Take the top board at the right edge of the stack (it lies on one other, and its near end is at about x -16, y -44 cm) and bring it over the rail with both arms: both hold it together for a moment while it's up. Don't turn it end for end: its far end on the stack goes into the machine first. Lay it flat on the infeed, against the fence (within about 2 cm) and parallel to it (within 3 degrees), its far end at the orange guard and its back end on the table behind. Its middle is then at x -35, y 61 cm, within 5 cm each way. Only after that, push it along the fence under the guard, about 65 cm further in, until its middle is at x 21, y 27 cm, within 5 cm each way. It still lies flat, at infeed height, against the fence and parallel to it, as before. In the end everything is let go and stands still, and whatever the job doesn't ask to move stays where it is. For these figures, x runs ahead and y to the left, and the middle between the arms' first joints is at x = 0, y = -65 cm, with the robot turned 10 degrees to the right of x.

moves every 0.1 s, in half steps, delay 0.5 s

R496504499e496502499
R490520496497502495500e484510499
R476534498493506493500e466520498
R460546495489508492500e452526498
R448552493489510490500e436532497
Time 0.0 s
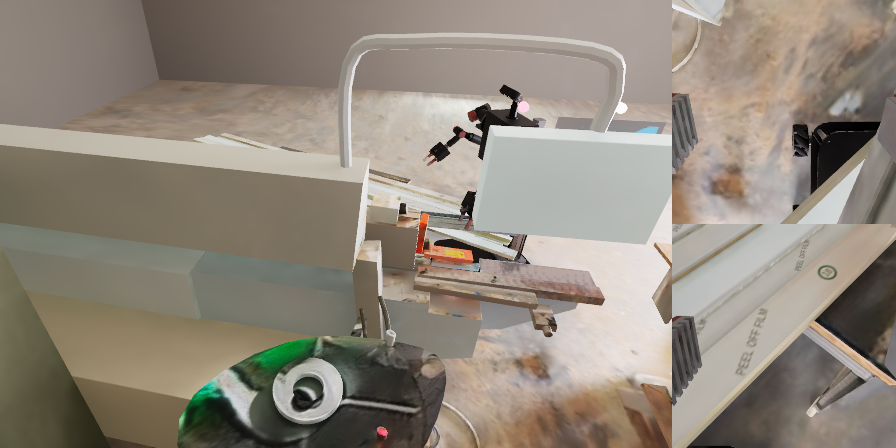C533 R656803906424564488485501599070e773781940 L669800704471596496484499599070e730786705

R436558493490512488500e417534496
R424560493490514488500e406532494
R415558496492516488500e395526495
R406554503496518487500e386520493
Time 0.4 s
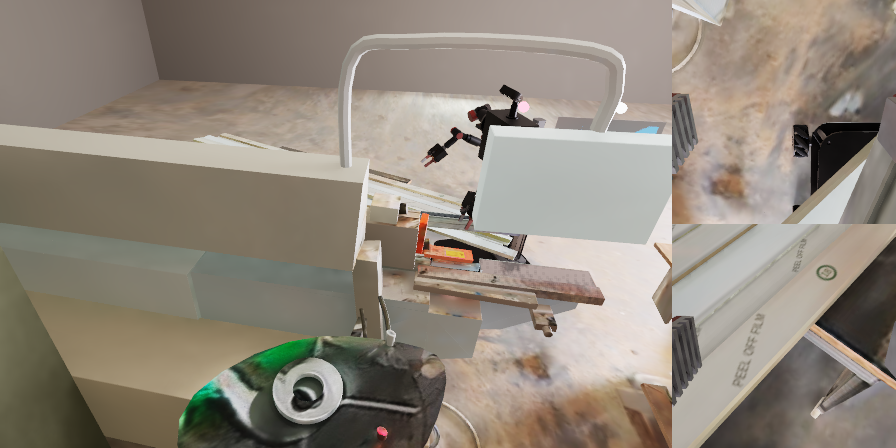C533 R649809906426566488489505599070e765785939 L669800704471596496484499599070e730786705

R399548510500520488500e378510492
R396536517502522490500e377500494
R396524529504522490500e379488494
R398510540505524493500e381478494
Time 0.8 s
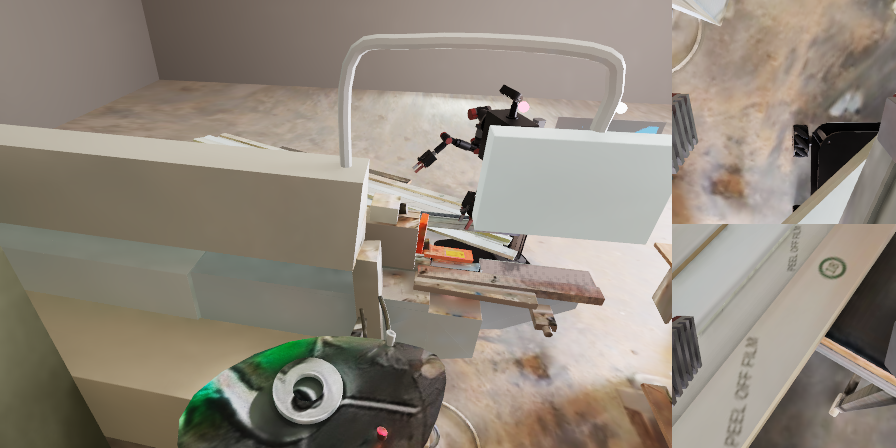C533 R635819905429570491499513599070e749791938 L669800704471596496484499599070e730786705

R402498553509528495500e387468495
R407486562511528496500e395462497
R418474565509528497500e407458497
R430468567508528499500e421456499
